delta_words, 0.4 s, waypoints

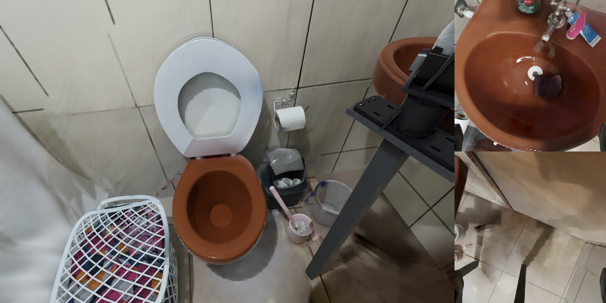R 762 6 79, 39 89 24, 55 -2 -84, 98. L 541 14 516, 42 87 25, 49 1 -87, 98. Camera 1122, -3 72 69, 100 4 0

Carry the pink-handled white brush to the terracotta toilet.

R left 90 down 14 away 67 tipnear 3 ccw 22 tipright 5 close 7 L left 40 down 76 away 79 tipaway 8 ccw 4 tipright 3 close 5
